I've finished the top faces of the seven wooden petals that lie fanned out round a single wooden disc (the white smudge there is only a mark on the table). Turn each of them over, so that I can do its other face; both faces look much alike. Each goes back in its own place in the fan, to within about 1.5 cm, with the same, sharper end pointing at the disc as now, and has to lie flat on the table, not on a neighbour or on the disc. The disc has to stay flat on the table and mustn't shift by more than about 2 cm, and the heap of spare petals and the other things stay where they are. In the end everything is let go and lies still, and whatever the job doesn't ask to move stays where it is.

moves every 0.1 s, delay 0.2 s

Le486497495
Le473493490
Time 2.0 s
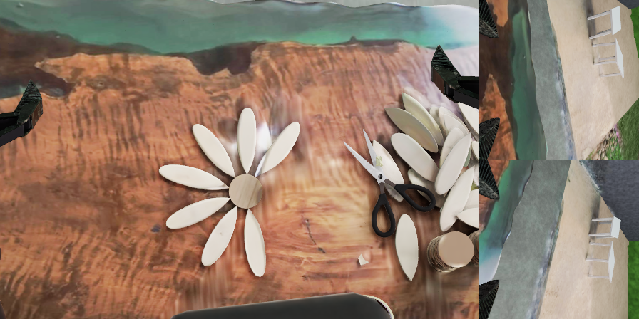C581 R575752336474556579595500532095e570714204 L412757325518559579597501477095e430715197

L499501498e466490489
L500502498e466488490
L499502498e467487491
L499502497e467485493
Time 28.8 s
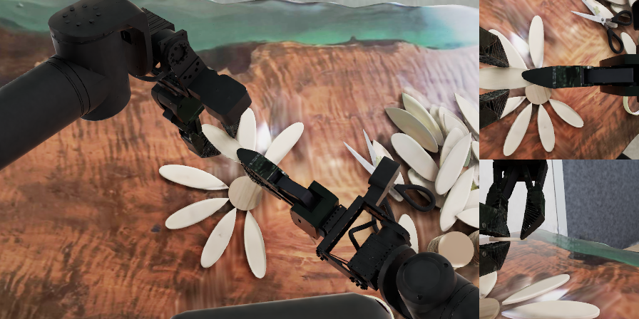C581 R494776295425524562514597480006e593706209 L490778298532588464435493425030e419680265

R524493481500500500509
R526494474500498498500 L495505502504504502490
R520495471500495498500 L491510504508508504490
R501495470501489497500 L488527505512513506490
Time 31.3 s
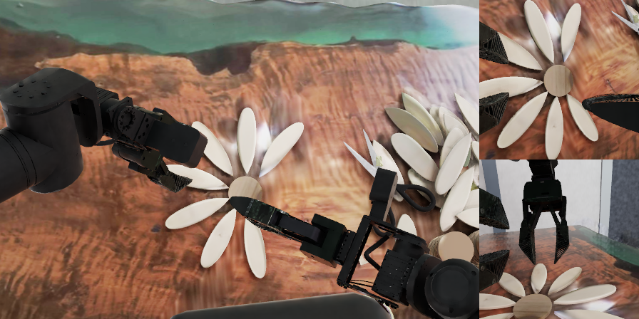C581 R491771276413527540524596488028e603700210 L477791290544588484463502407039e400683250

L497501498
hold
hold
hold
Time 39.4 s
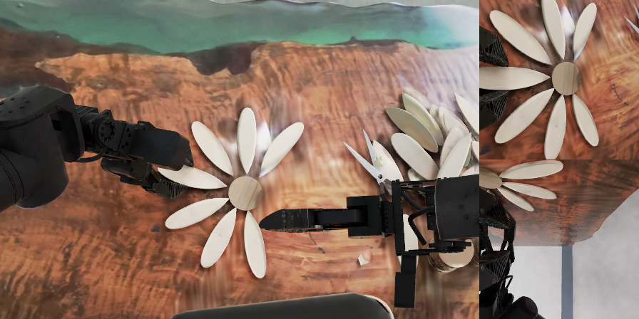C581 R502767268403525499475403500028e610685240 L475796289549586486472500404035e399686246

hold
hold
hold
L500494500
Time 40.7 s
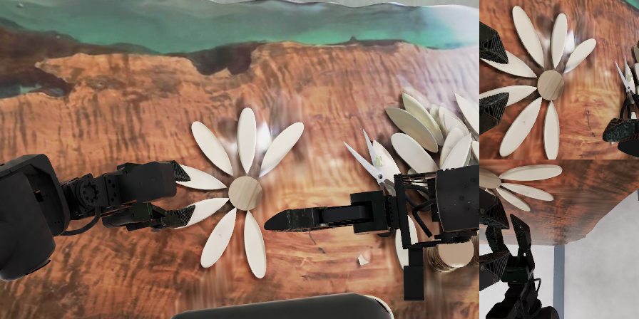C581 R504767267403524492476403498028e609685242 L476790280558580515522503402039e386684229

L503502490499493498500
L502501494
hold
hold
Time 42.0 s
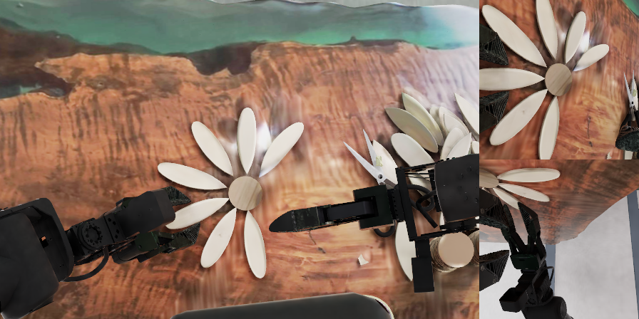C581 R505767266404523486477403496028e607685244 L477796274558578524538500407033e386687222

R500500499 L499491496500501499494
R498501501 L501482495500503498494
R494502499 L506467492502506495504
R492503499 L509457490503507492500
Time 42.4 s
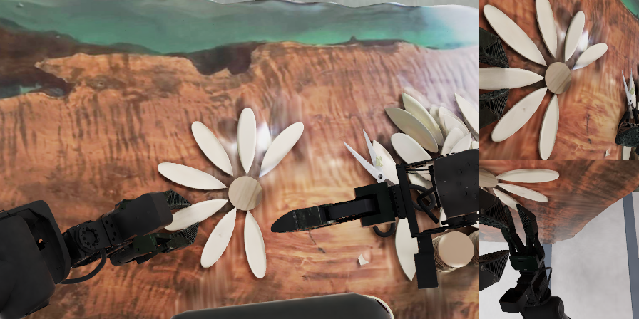C581 R506767266404523483478403496028e606685245 L477794273559577523537500407029e385686221

R490503498 L513457484504509490500
R490504497 L515459480505511489500
R474507494 L513474479503510491500
R459510491 L510488482502507493500
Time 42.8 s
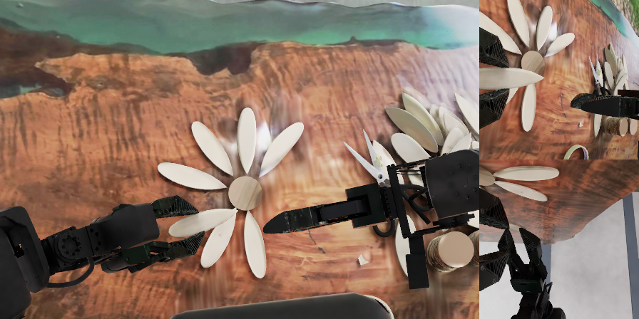C581 R503768266404523483477403495028e604686246 L481778267571568519526500403029e380679218

R462506491 L505497490501504497500
R475504494 L499502495
R490503499
R496500500
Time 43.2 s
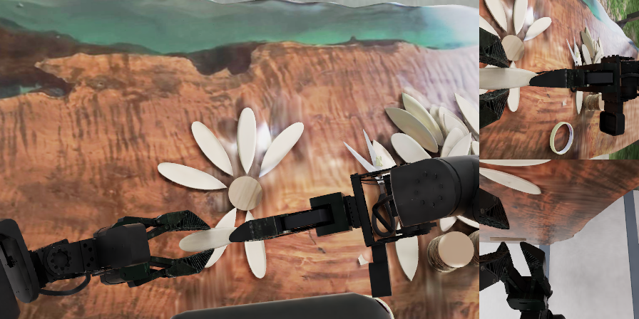C581 R490771263404523483477403495028e599691247 L485772262577562514518501402029e378677217

hold
hold
hold
R500501501500500500472
R501502501500500500472
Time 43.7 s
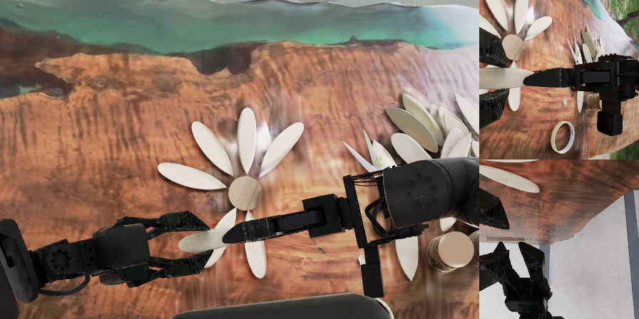C581 R488771263404523483478403496028e597692247 L485772262577562514517501401029e378677217

R500501500500500501480
hold
R500501499481504496500 L501500500500500500532
R500501499462509492500 L501500500500500499532
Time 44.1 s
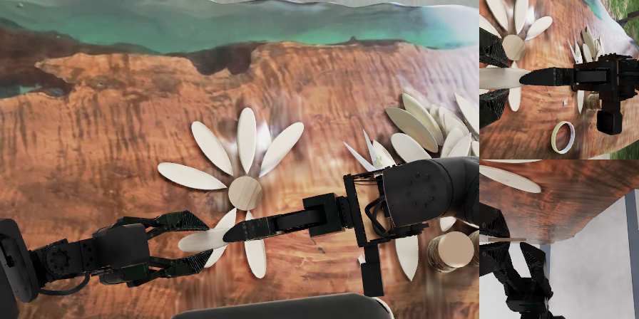C581 R488772263404522483478403496004e596693247 L484772262577562514517501401029e378677217

R500500502452511490497 L501500501500500499524
R500501503452512489497 L501500500500500500509
R500502503470507493497 L502499500
R501503497473506494497 L503499500
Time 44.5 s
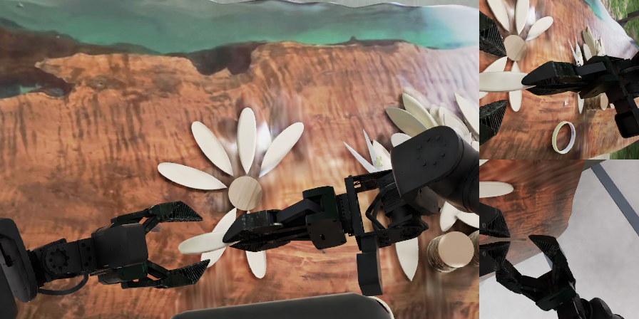C581 R488771263404522483472419552004e592695248 L484773262577562514517501401059e378677217

R500502497474506495497 L502499500
R501503495471506494497 L502499500
R501503496473506494497 L502499501
R501502495468507494497 L502499501
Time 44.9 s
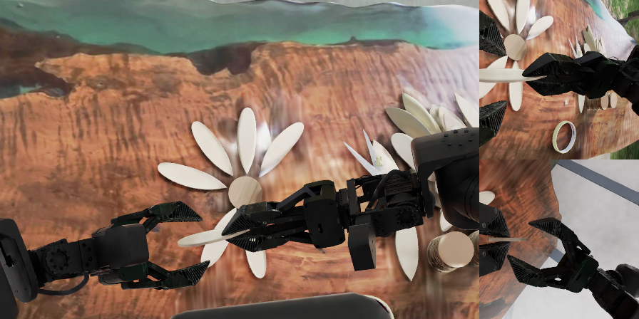C581 R488771264404523484475450583004e589697247 L484773262577562514517501401059e378677217

R502502494473505495497 L502499500
R502501492464507493497 L502500500
R501500496450511490497 L502500501
R501496494444512490497 L503500501
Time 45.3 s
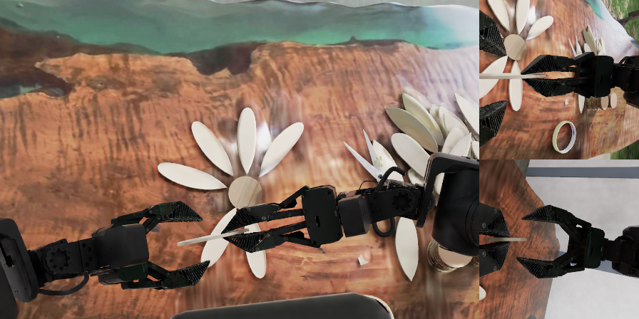C581 R488772264404523484482493598004e592696246 L484773262577562514517501401059e378677217

R500495496445512490497 L503500500
R500494499446512490497 L502500500
R499494502447513489497
R499494503449512490497 L502500500
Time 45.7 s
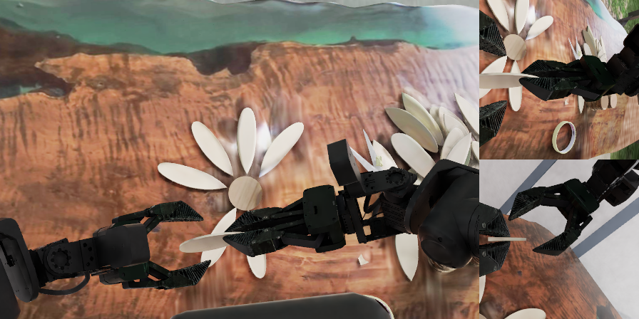C581 R489773262404523483504569572004e598692246 L484773262577562514517501401059e378677217

R499495503461509493497 L502500500
R499498505474507494497 L502501500
R499500503487503497497
R499500502
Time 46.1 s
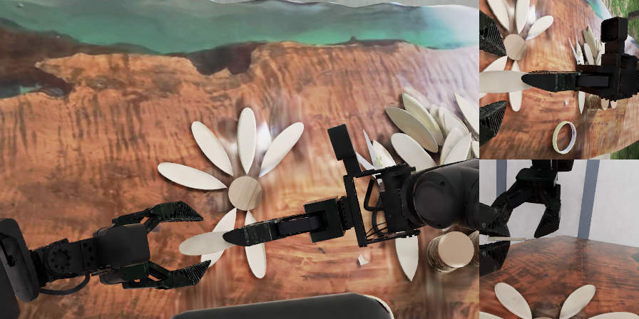C581 R489772262404523483521597512004e598690249 L484773262577562514517501401059e378677217

hold
hold
hold
hold
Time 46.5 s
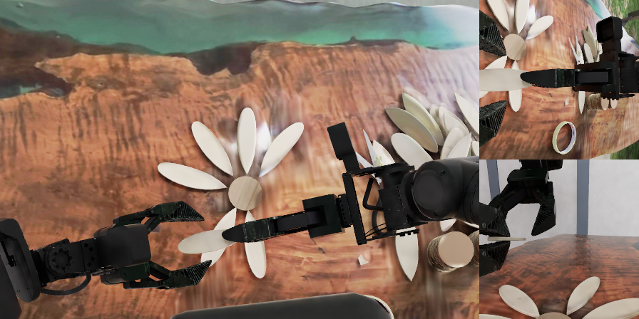C581 R488772263404523483522597504004e597691250 L485774262577562514517501401059e378677217

hold
L500500499500500500463
L500500498500500500463
L500500498500500500471
L500499499500500500488
R500499500500500500526 L500499499500500500493
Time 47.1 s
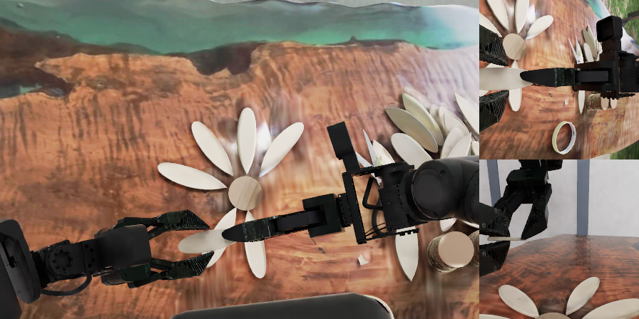C581 R488772263404523483522597505004e597690250 L485774261577562514517501401032e378677217

R501499500500500500526 L500499499500500500493
R516496503500500500521 L500499499499500500493
R531493506500500500509
R535493509501499498500 L495503506499497503490
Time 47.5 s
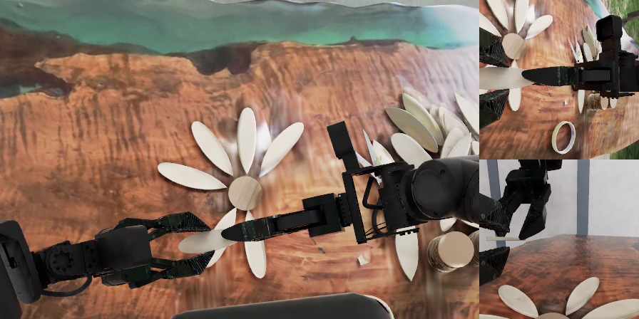C581 R489771263404522483522597505023e597690250 L485774261577562514517501401029e378677217

R530493507502497497500 L491507512498494505490
R520491504505492496500 L487518520497492508504
R513492502506487494500 L484530525496490511500
R505491502507486494500 L486538523497490510500
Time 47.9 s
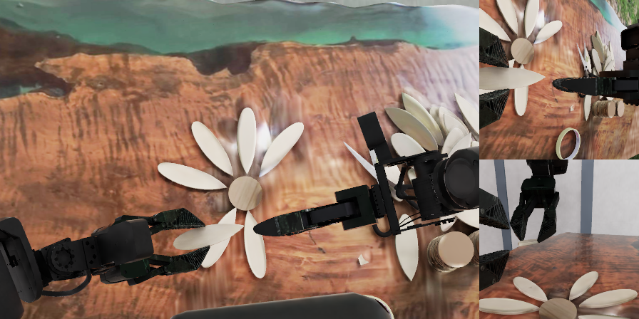C581 R501769264406526479525597507028e603685250 L482777264573567517523500403029e379678217

R500492502507486494500 L489541519497491509490
R498494499505490496500 L493533510497494506490
R498495500503494498500 L497520505499496503504
R500499498501497499500 L498510502500498501514
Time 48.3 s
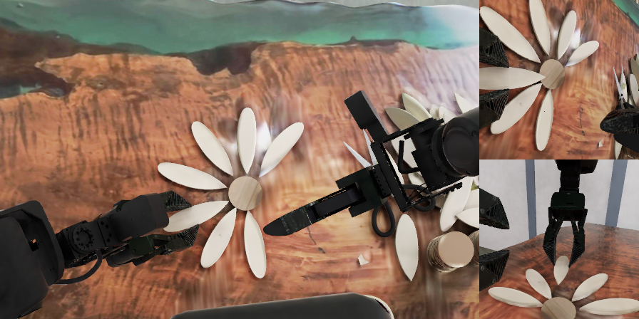C581 R504766264414536465531593521028e603680255 L477792272560577522535500407029e384685221

L500504499499500500511
R500500498 L500501500499500500509
hold
hold
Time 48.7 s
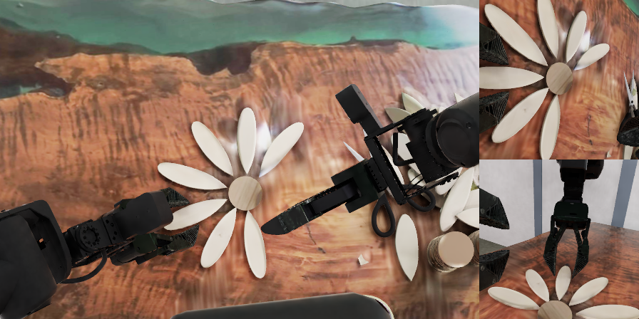C581 R504765264416538462531592523028e602679257 L477796273558578523538500407038e386687221

hold
hold
hold
hold
hold
